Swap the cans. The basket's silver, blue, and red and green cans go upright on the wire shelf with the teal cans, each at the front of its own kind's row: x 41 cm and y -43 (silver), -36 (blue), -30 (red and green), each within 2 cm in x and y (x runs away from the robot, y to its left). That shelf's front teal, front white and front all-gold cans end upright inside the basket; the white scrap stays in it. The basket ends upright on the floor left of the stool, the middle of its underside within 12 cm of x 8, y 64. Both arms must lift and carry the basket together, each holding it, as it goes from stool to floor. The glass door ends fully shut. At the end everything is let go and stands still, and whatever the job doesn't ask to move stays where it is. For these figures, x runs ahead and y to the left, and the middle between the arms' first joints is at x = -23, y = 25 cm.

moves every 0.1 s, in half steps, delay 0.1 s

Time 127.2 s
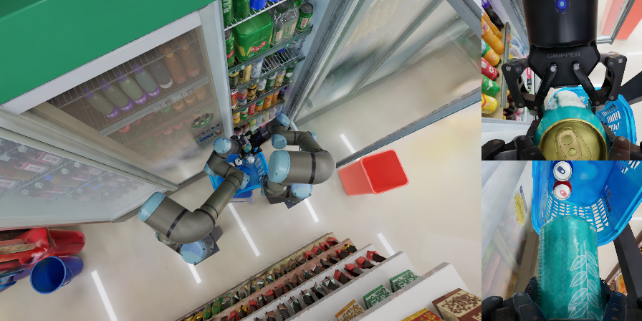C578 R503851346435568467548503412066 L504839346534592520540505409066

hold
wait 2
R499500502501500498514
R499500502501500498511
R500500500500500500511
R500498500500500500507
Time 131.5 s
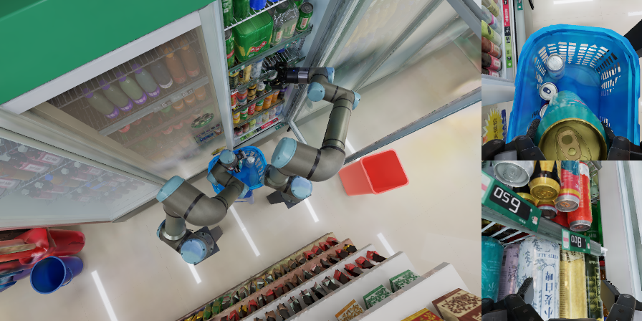C578 R529776425408534521477500403077 L488883325508600504540501409066

L440576432489500520490
L480522477496500507490
L482520479496502505490
hold
hold
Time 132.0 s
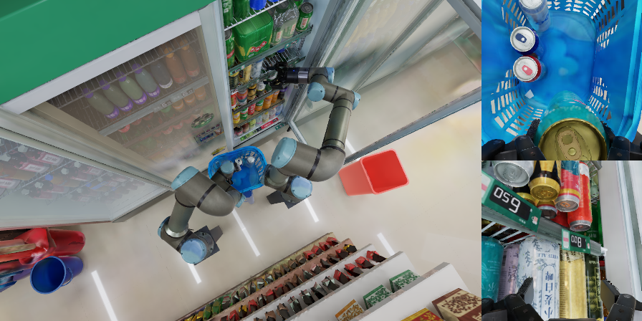C578 R529776425408534521477500403077 L477898312495600497540499408066

L499500497
L499500497
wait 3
R497500510 L499512497
R492500518 L499524497
R487500525 L499534497
R486500525 L499534497
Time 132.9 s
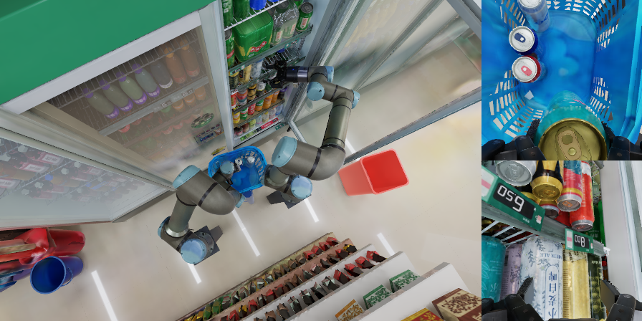C578 R528776427409534521477499403077 L476901311495600497540499408066

R487500527 L499532497
R487500527502498501500 L499532497
R487498525 L500532500
R486498525 L500534500
R484498524 L500534500
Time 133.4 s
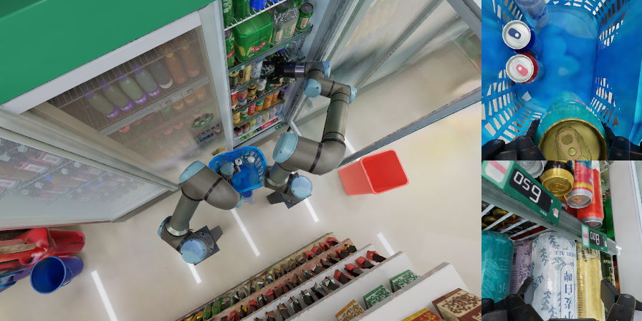C578 R525776433408534521478500402077 L476908311495600497540499408066

R482500523 L499534497500498500490
R481500521 L498534499
R479500518 L498534499
R477500513 L498534499
R474500508 L499532497
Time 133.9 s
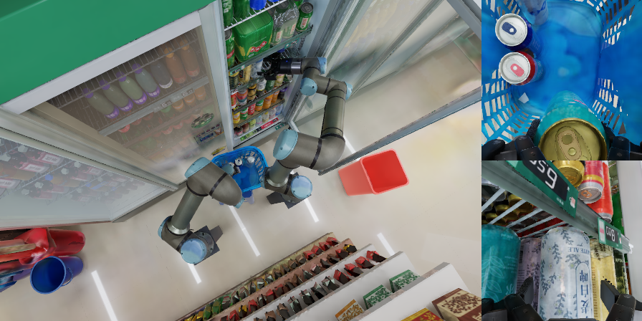C578 R521776437408534521478500402077 L476916311495600497541499409066

R473500506 L499532497
R471500505 L498534499
R482500505500500500460 L498534499
R491500501500500500460 L498534499
R500502500500500500460 L498532499
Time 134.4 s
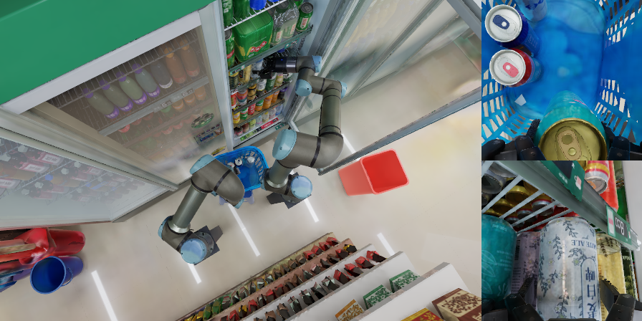C578 R515775439408534521478500402071 L475923310495600497541499409066

R500502500500500500460 L498534499
R500500500500500500460 L498534499
R500500500500500500460 L498534499
R501492498 L498534499
R501484498 L496534499
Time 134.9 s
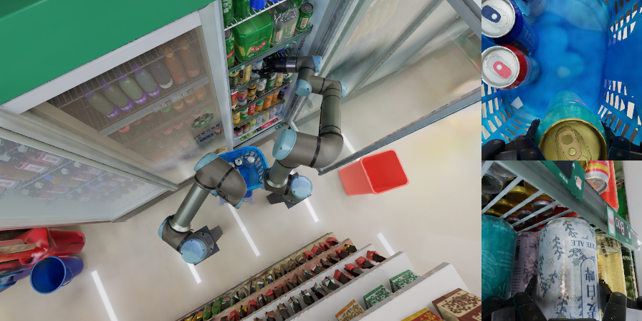C578 R515775439408534521478500402066 L475931310495600497541499409066

R500476500 L496534499
R500472500 L496532499
R507482492 L498532499
R514490482 L498534499
R520496477 L498534499
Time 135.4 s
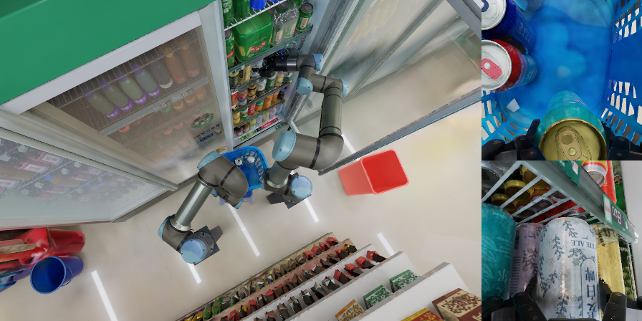C578 R516772438408534520478500402066 L475938310495600497541499409066

R520498477 L498534499
R518498477 L496534499
R519498475 L496534499
R517496474 L496526499
R517498474 L498518499
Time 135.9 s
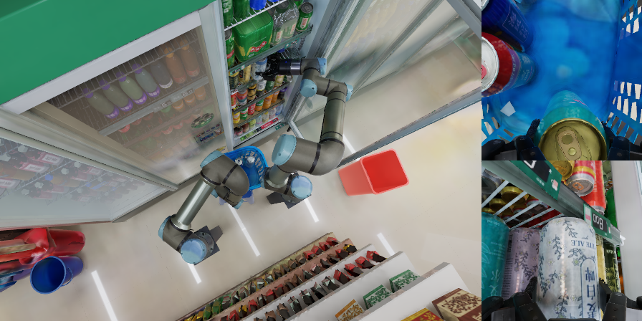C578 R520772433408534520478500402066 L474945310495600497541499409066

R515498473 L500510500
R513498473 L500508500
R513498473 L500504500500500500515
R513498473 L500502500500500500515
R516498471 L500500500500500500515
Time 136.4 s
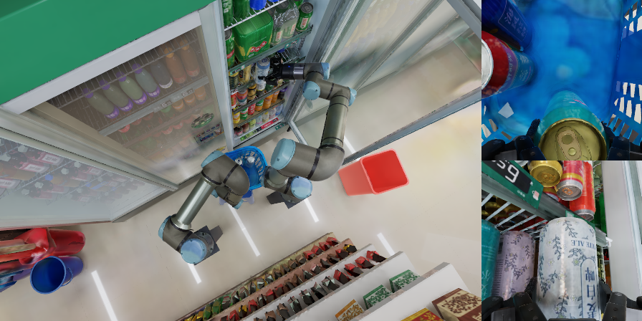C578 R523772427408534520478500402066 L474947310495600497541499409067

R514498471 L500500500500500500511
R513498473
R512498477
R509498484
R511486478 L500486500
